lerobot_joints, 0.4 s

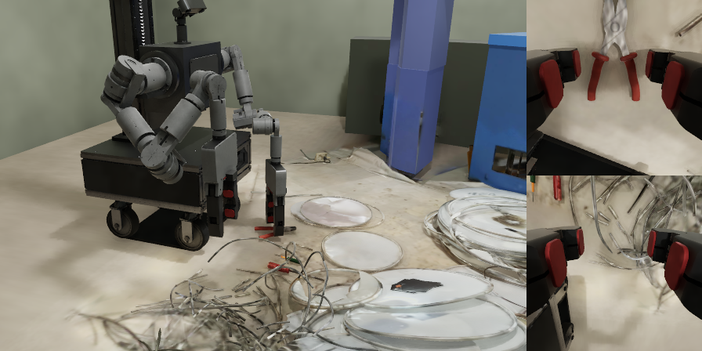R joints 147 -67 55 108 65 -132 -123, 346 -408 278, 1 2 -100, 4 -100 -2, 106. L joints -110 -107 154 -71 -11 94 -99, 348 102 32, 0 -2 -100, 51 -86 2, 106. Camera 941 -1677 952, -32 88 -34, 94 34 0
{"right_j1.pos": 147.0, "right_j2.pos": -66.9, "right_j3.pos": 54.9, "right_j4.pos": 107.7, "right_j5.pos": 65.0, "right_j6.pos": -131.9, "right_j7.pos": -123.3, "right_grip.pos": 100, "left_j1.pos": -109.6, "left_j2.pos": -107.1, "left_j3.pos": 153.9, "left_j4.pos": -70.7, "left_j5.pos": -10.9, "left_j6.pos": 93.8, "left_j7.pos": -99.2, "left_grip.pos": 100}

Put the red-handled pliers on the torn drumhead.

{"right_j1.pos": 147.0, "right_j2.pos": -66.9, "right_j3.pos": 54.9, "right_j4.pos": 107.7, "right_j5.pos": 65.0, "right_j6.pos": -131.9, "right_j7.pos": -123.3, "right_grip.pos": 100, "left_j1.pos": -109.9, "left_j2.pos": -107.1, "left_j3.pos": 152.3, "left_j4.pos": -69.3, "left_j5.pos": -11.7, "left_j6.pos": 92.9, "left_j7.pos": -97.5, "left_grip.pos": 100}
